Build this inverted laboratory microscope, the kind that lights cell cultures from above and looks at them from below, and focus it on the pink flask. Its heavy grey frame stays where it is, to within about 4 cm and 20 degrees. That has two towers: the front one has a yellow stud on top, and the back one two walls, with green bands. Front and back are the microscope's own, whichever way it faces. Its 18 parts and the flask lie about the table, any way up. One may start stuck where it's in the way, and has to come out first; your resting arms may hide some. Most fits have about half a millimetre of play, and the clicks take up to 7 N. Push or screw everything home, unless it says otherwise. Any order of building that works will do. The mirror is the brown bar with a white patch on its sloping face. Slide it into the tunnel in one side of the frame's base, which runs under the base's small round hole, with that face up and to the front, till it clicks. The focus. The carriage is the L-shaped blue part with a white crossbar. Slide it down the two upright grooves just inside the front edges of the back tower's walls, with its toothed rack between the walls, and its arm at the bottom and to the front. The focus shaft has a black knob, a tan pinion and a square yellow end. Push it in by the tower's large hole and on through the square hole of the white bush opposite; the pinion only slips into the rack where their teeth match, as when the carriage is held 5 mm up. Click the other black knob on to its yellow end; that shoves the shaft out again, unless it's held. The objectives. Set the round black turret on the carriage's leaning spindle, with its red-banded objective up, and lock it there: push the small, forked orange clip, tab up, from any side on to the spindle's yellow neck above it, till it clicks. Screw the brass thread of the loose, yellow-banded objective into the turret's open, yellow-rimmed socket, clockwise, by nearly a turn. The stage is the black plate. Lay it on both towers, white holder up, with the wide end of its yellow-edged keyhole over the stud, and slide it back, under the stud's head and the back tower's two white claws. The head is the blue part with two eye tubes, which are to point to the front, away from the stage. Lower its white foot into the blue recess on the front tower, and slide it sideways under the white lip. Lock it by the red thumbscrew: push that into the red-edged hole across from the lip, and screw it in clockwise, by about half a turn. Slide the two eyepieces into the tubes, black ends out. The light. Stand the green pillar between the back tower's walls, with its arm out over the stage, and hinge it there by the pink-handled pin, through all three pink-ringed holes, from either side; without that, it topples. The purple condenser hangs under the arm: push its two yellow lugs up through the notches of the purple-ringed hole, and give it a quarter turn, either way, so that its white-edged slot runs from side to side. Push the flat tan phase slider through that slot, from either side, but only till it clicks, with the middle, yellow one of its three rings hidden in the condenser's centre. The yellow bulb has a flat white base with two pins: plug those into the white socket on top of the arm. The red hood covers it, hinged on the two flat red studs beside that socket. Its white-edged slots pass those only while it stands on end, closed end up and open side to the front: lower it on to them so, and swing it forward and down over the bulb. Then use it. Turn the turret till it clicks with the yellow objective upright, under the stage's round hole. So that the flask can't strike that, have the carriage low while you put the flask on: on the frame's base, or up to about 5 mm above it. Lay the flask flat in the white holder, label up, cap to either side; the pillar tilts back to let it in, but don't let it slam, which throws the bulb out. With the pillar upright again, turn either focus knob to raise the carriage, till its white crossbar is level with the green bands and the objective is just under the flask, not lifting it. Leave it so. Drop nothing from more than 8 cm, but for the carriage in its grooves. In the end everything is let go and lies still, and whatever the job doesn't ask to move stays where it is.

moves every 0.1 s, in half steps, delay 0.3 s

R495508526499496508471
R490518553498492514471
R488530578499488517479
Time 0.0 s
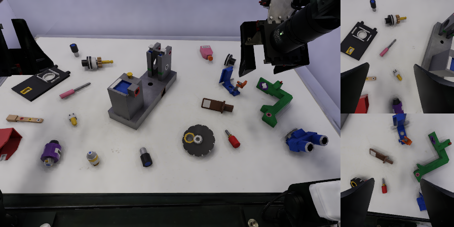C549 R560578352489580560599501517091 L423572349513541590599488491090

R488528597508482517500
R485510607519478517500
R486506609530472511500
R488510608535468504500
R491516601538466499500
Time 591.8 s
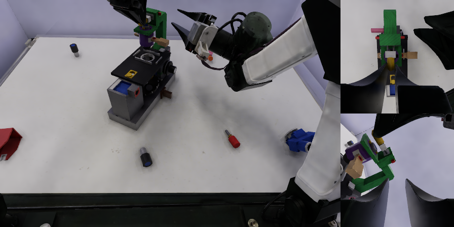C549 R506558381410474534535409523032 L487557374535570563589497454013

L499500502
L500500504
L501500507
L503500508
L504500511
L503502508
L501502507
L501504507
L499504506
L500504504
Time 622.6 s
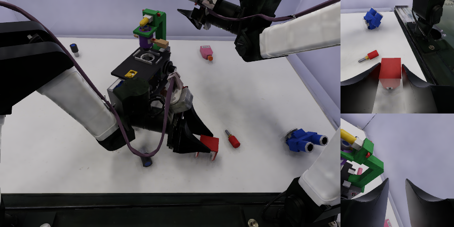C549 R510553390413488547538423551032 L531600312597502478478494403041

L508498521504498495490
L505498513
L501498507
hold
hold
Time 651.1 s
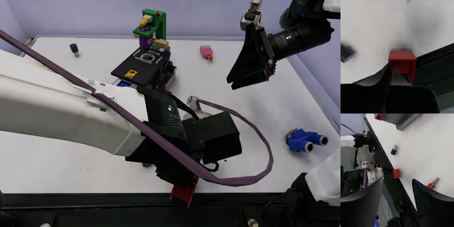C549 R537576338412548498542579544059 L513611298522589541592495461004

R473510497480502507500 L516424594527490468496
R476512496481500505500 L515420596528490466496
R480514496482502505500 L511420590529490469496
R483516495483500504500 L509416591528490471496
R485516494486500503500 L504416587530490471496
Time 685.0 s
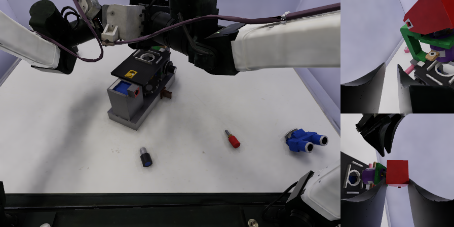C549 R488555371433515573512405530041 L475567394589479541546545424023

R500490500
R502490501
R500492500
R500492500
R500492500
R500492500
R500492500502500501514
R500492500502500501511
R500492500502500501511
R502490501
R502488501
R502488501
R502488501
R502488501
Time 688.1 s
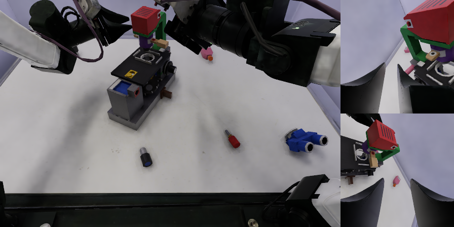C549 R514551360447517583552429548052 L475567394589479541546545424023

R577548498463538536500
R576548496464538539500
R575548493464538539500
R576548491466538540500
R576548491466538540500
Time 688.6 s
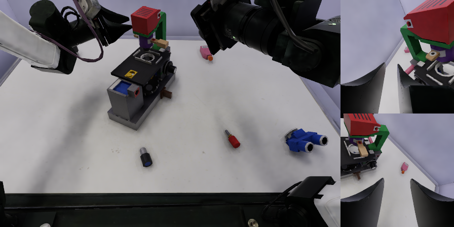C549 R528552359459520589576453546052 L475567394589479541546545424023

R584556488466538538500
R591562487464540537500
R592572483466538533500
R589576480465536531500
R569574482467526525500
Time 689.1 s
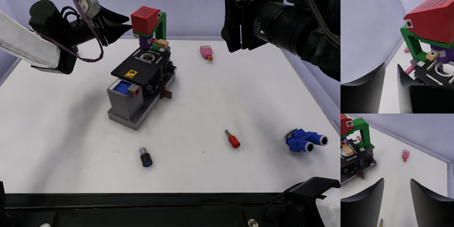C549 R541553357472523593592478533052 L475567394589479541546545424023

R567576477468524523500
R566580474469524521500
R565582471470524520500
R565582465469524521500
R564582462469524521500
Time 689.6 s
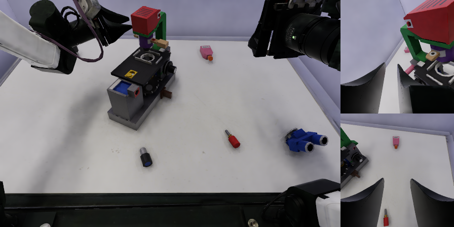C549 R559560353488531595599500512052 L475567394589479541546545424023

R560582461469522521500
R557584455470524524500
R554588449469524526500
R547584451472522525500
R545586445471522527500
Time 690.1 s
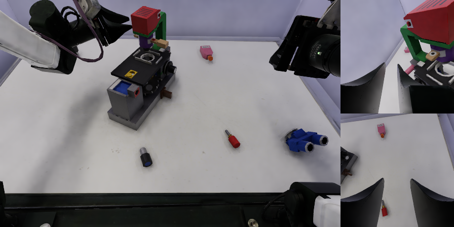C549 R572568347500539592599513494052 L475567394589479541546545424023

R541586441472522529500
R533582444473520528500
R528586440473522532500
R522586438476522535500
R517576444478520532500
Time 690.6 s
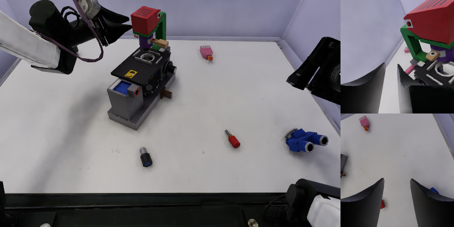C549 R583576338510546588594524477052 L475567394589479541546545424023

R513574445479520533500
R503570447482518536500
R501570448485518535500
R500566450485518535500
R488556462487512531500
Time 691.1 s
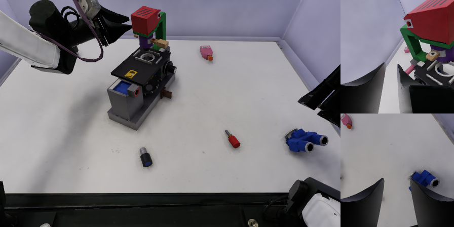C549 R589585329517554583585535460052 L475567394589479541546545424023

R485550470490508528500
R486546472491508527500
R489544471492508525500
R490542474492508525500
R486540477492506525500
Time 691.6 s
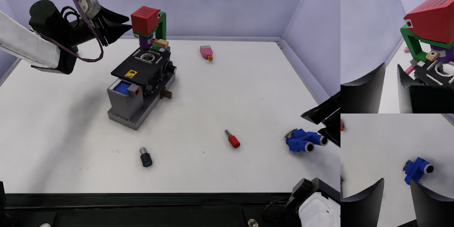C549 R591592321519558579573545449052 L475567394589479541546545424023

R483538479492506523500
R483538479492506523500
R485536480493506521500
R487536479494508524500
R485536480494508524500
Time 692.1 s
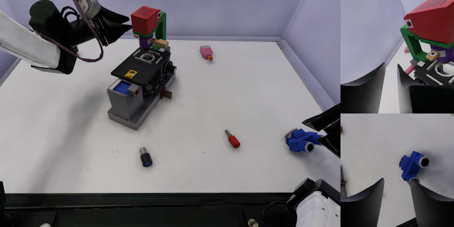C549 R592595318520560578567550445052 L475567394589479541546545424023

R484536482494506524500
R481534483497506523500
R481534483497506523500
R481534483497506523500
R481532483496506524500
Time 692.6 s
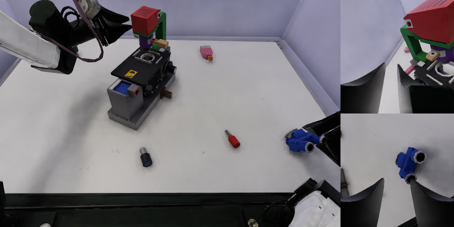C549 R592597316521561577560554441052 L475567394589479541546545424023

R481532483498506525500
R480532485498508525500
R479534484500508526500
R476532485500506526500
R478532486502508527500
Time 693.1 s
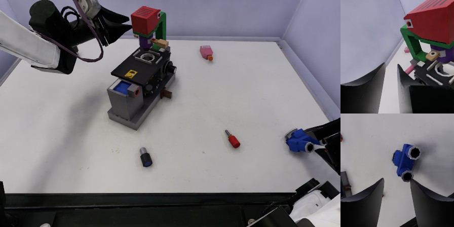C549 R592599314523561576552558438052 L475567394589479541546545424023

R478532486502508527500
R475532487503508528500
R475530487505510528500
R474528489506508527500
R473526493507506525500
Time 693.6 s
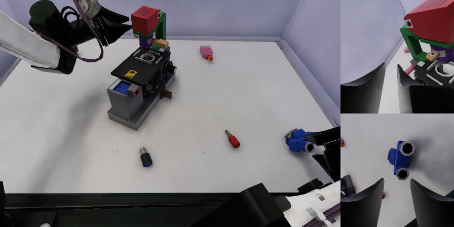C549 R592602312525561576543563435052 L475567394589479541546545424023

R472522494506502522500
R473520497504500521500
R475518498501498518500
R477518499500496515500
R477518499500496515500
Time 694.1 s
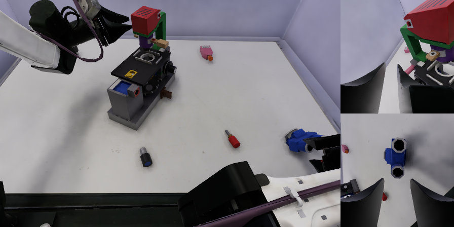C549 R592604310527560576534568435052 L475567394589479541546545424023

R477518499500496515500
R477516499500496515500
R481514498501496513500
R487510499500498511500
R494506499499498506500
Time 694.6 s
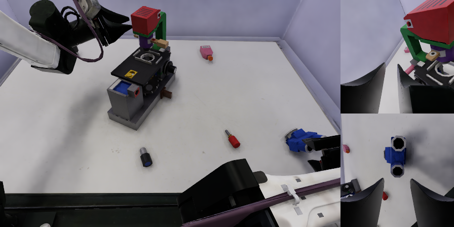C549 R591604310525560576533569435052 L475567394589479541546545424023

R496502500
hold
hold
hold
hold
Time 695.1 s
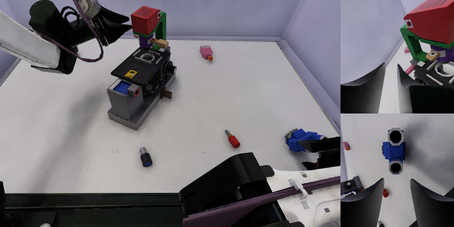C549 R589606310521561576529571435052 L475567394589479541546545424023

R502502505
R502506510
R505510513
R512512514
R520512513498508495500
R524508510498508495500
R528506512499510493500
R529506513499510493500
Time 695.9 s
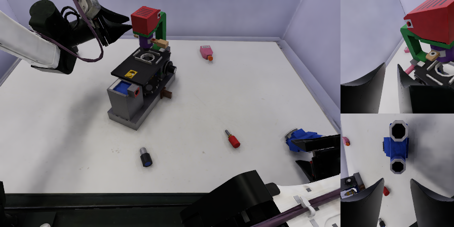C549 R586608312516561578530572437052 L475567394589479541546545424023

R526510516498508495500
R526510516498510495500
R528510516498510495500
R527508514499512493500
R529506515501512494500
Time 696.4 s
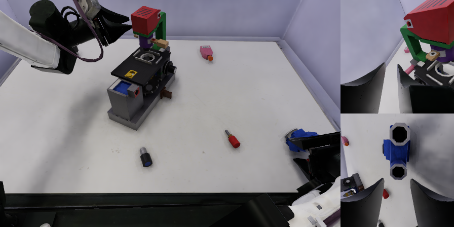C549 R587610314515561578531572437052 L475567394589479541546545424023

R529506515501512492500
R530506517501510492500
R528506516501510492500
R528506516501510494500
R530504517501510492500
